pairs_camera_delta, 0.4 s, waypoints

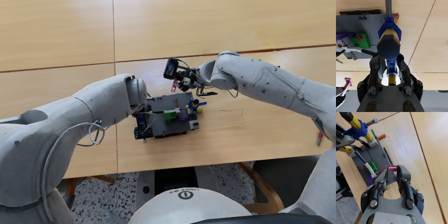R 36 -127 733, -59 0 80, 27 -94 20, 23. L -116 8 750, 1 27 96, -99 15 -4, 28. Camera 909, 0 -21 -98

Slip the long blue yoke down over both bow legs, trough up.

R: grip=-23 | L: position x=-1 y=+3 z=+9 rotation rx=+0.0 ry=+0.1 rz=+0.0 grip=-28
